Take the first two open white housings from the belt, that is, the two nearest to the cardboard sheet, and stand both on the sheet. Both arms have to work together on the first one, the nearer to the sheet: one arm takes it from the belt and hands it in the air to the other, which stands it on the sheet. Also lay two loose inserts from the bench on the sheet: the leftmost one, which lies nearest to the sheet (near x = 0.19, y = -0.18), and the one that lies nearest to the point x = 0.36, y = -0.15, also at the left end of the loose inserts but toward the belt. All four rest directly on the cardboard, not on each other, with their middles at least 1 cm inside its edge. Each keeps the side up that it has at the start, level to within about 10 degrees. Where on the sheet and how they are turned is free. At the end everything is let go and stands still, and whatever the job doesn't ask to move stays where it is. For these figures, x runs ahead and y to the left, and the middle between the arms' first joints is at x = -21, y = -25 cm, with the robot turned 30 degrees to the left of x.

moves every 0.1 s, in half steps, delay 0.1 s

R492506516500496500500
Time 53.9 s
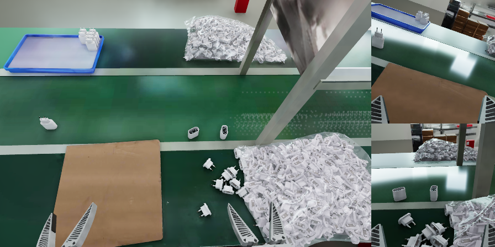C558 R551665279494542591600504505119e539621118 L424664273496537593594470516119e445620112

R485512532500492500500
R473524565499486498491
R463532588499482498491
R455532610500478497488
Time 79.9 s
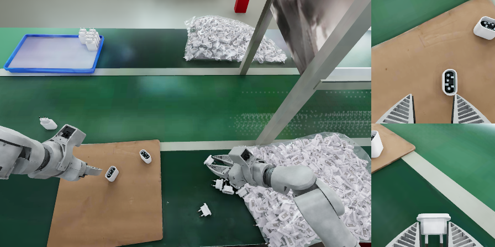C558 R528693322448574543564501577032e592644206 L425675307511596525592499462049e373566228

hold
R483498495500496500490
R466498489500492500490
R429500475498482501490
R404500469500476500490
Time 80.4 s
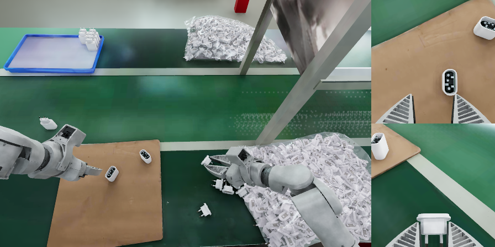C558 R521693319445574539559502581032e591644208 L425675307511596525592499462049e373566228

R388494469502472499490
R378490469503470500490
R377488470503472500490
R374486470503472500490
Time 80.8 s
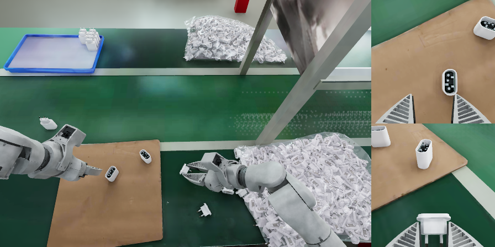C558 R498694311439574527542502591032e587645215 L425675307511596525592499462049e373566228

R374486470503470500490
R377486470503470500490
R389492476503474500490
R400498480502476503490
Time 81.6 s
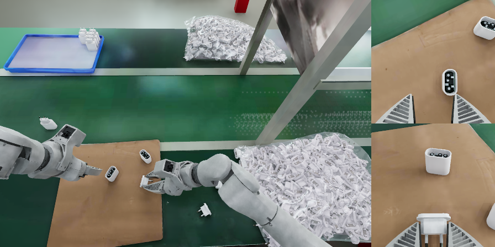C558 R467698303434574511518502598032e575646227 L425675307511596525592499462049e373566228

R497522492500498500531
R497514492500498500531
R498508494500500500529
R498508494500500500506
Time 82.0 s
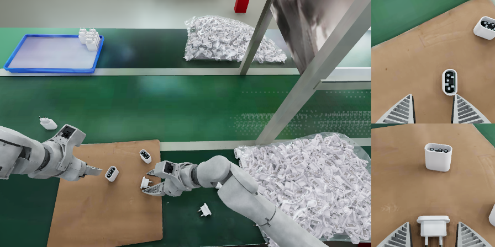C558 R467699303433574511517501598060e574647226 L425675307511596525592499462049e373566228

R498508494
R498506497
R498504497
R498504497
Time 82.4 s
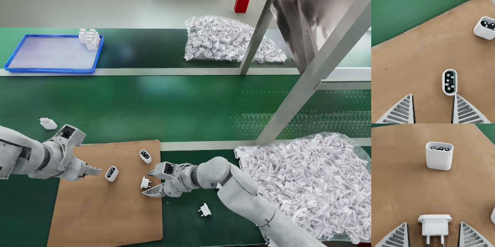C558 R467700302433574511517501598061e574647226 L425675307511596525592499462049e373566228

R498502497
hold
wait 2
R507482499
R516464498
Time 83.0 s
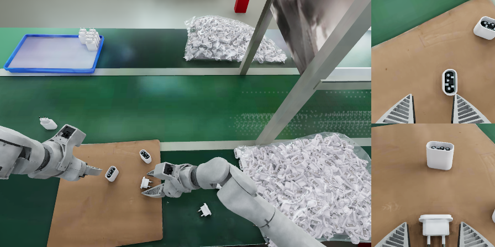C558 R467700301433574510517501599061e576646227 L425675307511596525592499462049e373566228

R544446491503492490500
R565440482503486482500
R590452475507476467500
R606468469509468457500
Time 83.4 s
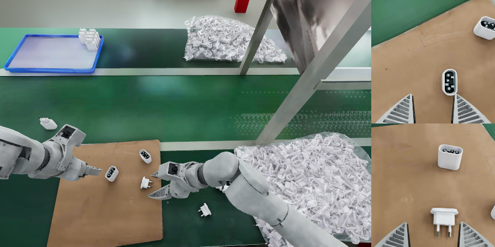C558 R477692294442581504505500600061e582638231 L425675307511596525592499462049e373566228

R614464476512466454500
R613462479514466456500
R611462476512466457500e547388547
R608462475512464457500e543378545
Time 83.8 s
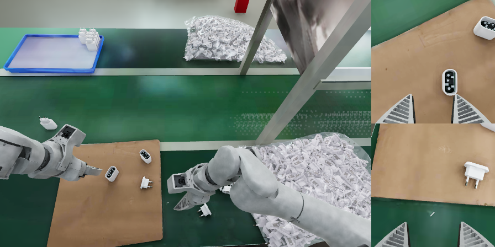C558 R499690283471596496478498598061e591621241 L425675307511596525592499462049e373566228

R604456486515466458500
R595460491515466458500
R567490501513476472500e510408525
R537512514512486486500
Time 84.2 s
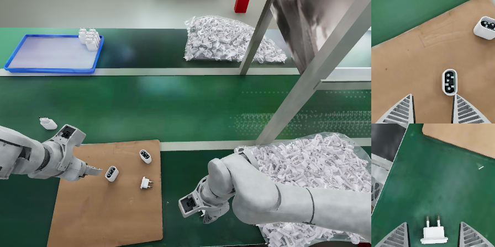C558 R519688277499600498456501590061e596603246 L425675307511596525592499462049e373566228

R515528506505494493500
R502530503
R500518503e501490502
R502508499e504484502
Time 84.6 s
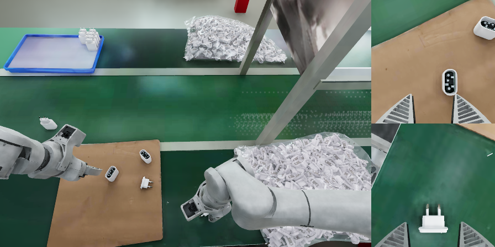C558 R521695277502600499454501589061e597600247 L425675307511596525592499462049e373566228

R500492510
R501494507
hold
hold
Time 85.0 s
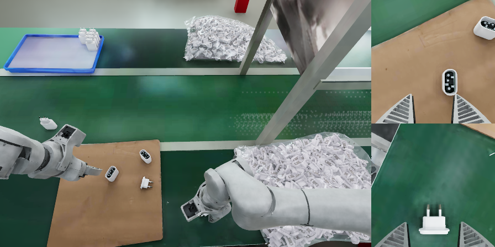C558 R520694278502600500454500589061e596598248 L425675307511596525592499462049e373566228

hold
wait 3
R496516498
R493532498
R496542495
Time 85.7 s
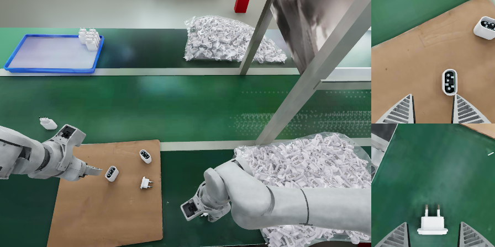C558 R520696278502600500454500589061e596599248 L425675307511596525592499462049e373566228

R499544496e495498504
R499536496e497490505
R496516508
R498508507501500502460
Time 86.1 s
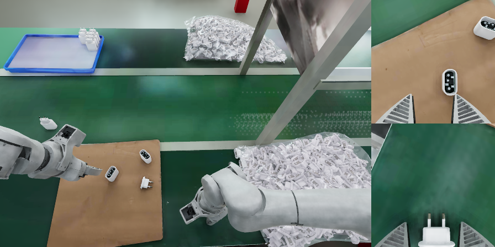C558 R520703278502600500454501589061e595599249 L425675307511596525592499462049e373566228

R500504500498500501460
R500502497500500500460
R500502497500502500468
R500502497500502500468
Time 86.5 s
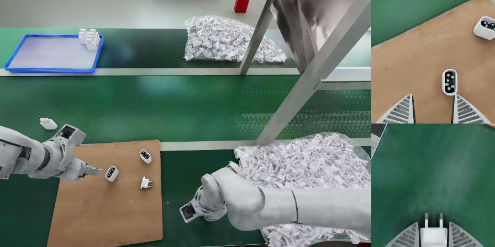C558 R520703278501600500454500589033e595599249 L425675307511596525592499462049e373566228

R499502498500500500468
R500480500
R500460500
R499450506e503458508
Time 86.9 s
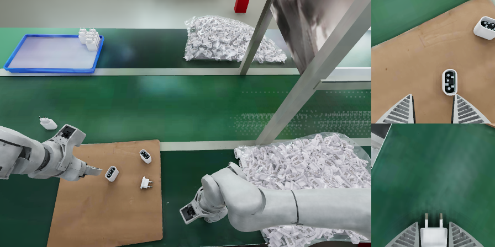C558 R520701276502600499454501589033e595598249 L425675307511596525592499462049e373566228

R498454507e502454509
R499470511
R499488508
hold
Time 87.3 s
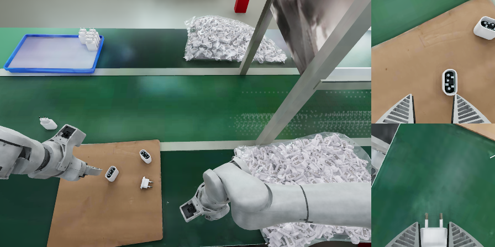C558 R519695277501600500454500589033e595593250 L425675307511596525592499462049e373566228

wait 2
R482498499
R463498499500496500490
R428496499501492502490
R404498495500490500490
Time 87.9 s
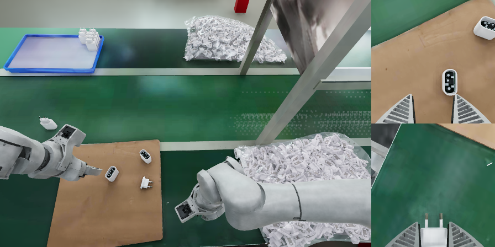C558 R513695277501600500452500588033e588593255 L425675307511596525592499462049e373566228

R383500491500488500490e395500561
R373500488498488501490e383498555
R368494495501486502490
R365492495501486502490
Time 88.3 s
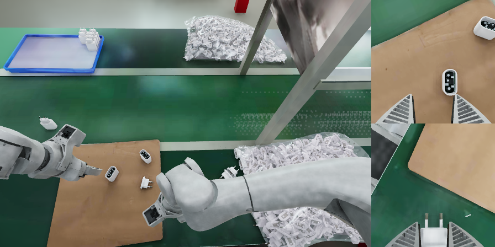C558 R489694276501600501445500584033e569594264 L425675307511596525592499462049e373566228

R382504486500488500490
R395512487500488500490
R436528490498492501490e437506504
R469540494e472510500
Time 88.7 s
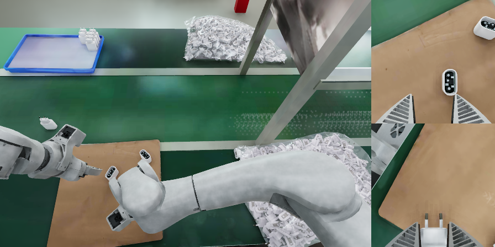C558 R470697274501600500440500580033e552595267 L425675307511596525592499462049e373566228

R496536501
R496526498
R498516497500500500530
R499508498500500500530
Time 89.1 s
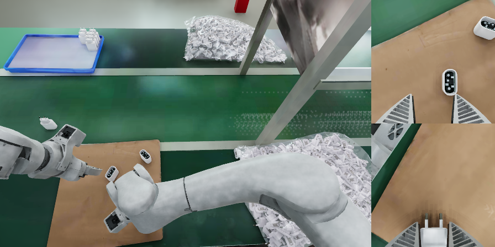C558 R470702274501600500439500580034e549597267 L425675307511596525592499462049e373566228

R500504500500500500527
R500504500500500500505
hold
hold
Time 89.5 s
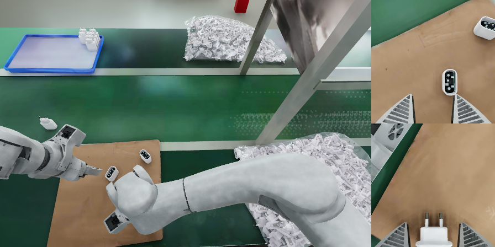C558 R470702274501600500439500580060e549597267 L425675307511596525592499462049e373566228

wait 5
R500486500
R501470502
R500442503
R498422504
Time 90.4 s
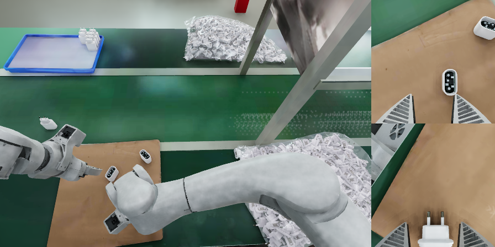C558 R470698273501600500439501579060e549594268 L425675307511596525592499462049e373566228

R497422505
R499428506e499438506
R498444504e498444504
R497458510
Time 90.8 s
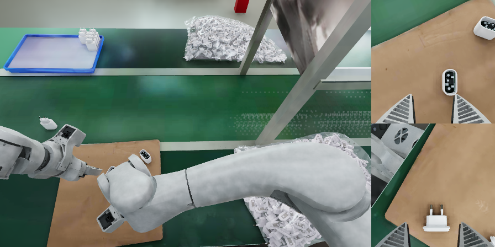C558 R470685274501600500440501580061e550586269 L425675307511596525592499462049e373566228

R498478504
R499488498
R498492497
R498492497
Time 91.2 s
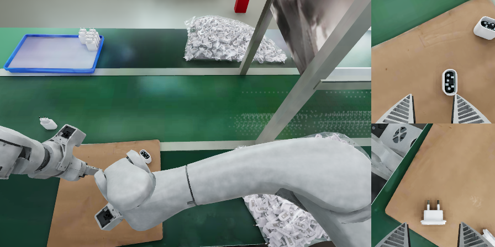C558 R470683274501600501440500580061e550583269 L425675307511596525592499462049e373566228

R496492498
R496492498
R497496500
hold
hold
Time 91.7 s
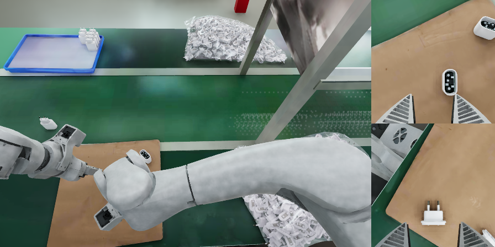C558 R470683274501600500439500580061e550583269 L425675307511596525592499462049e373566228

hold
hold
hold
hold
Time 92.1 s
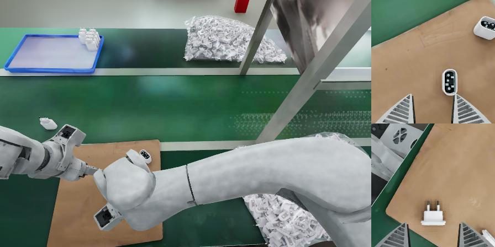C558 R470683274501600500439500580061e550583269 L425675307511596525592499462049e373566228

hold
hold
hold
hold
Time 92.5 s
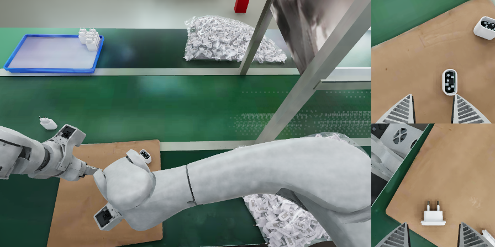C558 R470683274501600500439500580061e550583269 L425675307511596525592499462049e373566228

hold
hold
hold
hold
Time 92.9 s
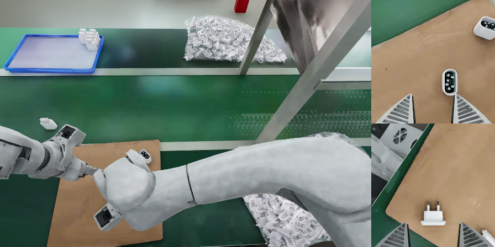C558 R470683274501600500439500580061e550583269 L425675307511596525592499462049e373566228

done
